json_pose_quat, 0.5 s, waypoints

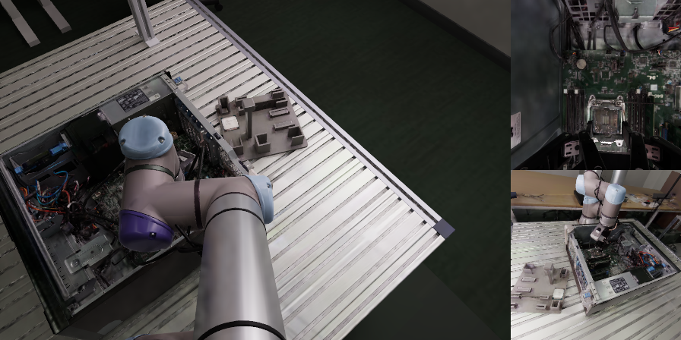R 333 -55 73, 0 0 -100, 100 0 0, 45. Camera -10 5 824, 38 -31 -87, -62 -79 1
{"arm": {"position": [0.333, -0.055, 0.073], "rotation": [0.001, -0.708, -0.707, -0.002], "gripper": 0.045}}

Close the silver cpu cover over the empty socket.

{"arm": {"position": [0.332, -0.068, 0.047], "rotation": [0.002, -0.707, -0.707, -0.001]}}
